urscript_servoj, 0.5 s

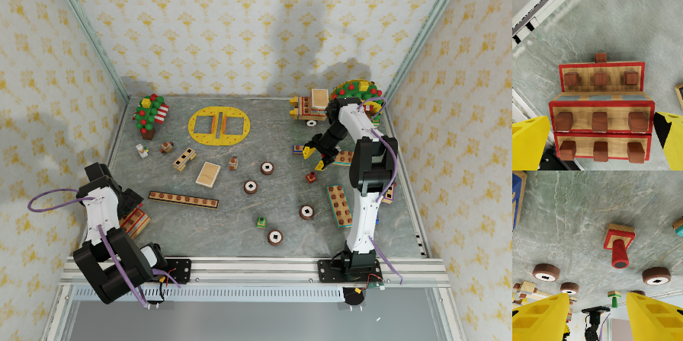R joints 3 125 106 -86 -26 52, 359 -207 93, -27 42 -87, -79 -61 -4, 50. L joints 35 67 42 -55 -8 -25, 161 430 79, 8 20 -98, 84 -53 -5, 92. Camera -165 3 954, 49 -1 -87, 0 -100 1
servoj([0.0571, 2.1884, 1.8473, -1.4987, -0.4503, 0.9142]) # right
rq_move(118) # right
servoj([0.6142, 1.1650, 0.7265, -0.9638, -0.1334, -0.4348]) # left
rq_move(3) # left

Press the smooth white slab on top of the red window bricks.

servoj([0.4175, 1.1406, 0.9200, -1.2042, -0.1618, -0.4977]) # left
rq_move(0) # left
